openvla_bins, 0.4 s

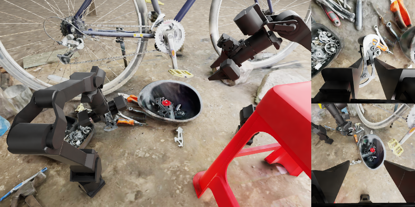R 206 -115 634, -64 42 64, 31 -61 73, 86. L -196 67 739, 11 56 82, 91 -39 14, 24. Camera 632, 0 -76 -65

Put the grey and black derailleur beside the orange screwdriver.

128 128 128 128 128 128 255 118 156 127 137 123 124 0
